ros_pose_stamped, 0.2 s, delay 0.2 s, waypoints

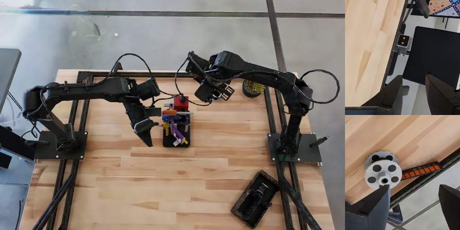R 204 -124 196, 35 2 -94, 57 79 23, 39. L -49 100 219, -78 -39 -49, -42 -26 87, 17. Camera -300 14 1030, 41 1 -91, 1 -100 0
right_pose: {position: {x: 0.2043, y: -0.1238, z: 0.1964}, orientation: {x: 0.317, y: 0.932, z: 0.066, w: 0.164}}
right_gripper: {position: 0.0389}
left_pose: {position: {x: -0.0489, y: 0.1003, z: 0.2194}, orientation: {x: 0.744, y: -0.439, z: -0.271, w: 0.424}}
left_gripper: {position: 0.0170}

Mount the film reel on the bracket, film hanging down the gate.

right_pose: {position: {x: 0.2489, y: -0.1753, z: 0.1264}, orientation: {x: 0.234, y: 0.959, z: -0.034, w: 0.156}}
right_gripper: {position: 0.0402}
left_pose: {position: {x: -0.0488, y: 0.1011, z: 0.2185}, orientation: {x: 0.745, y: -0.441, z: -0.269, w: 0.422}}
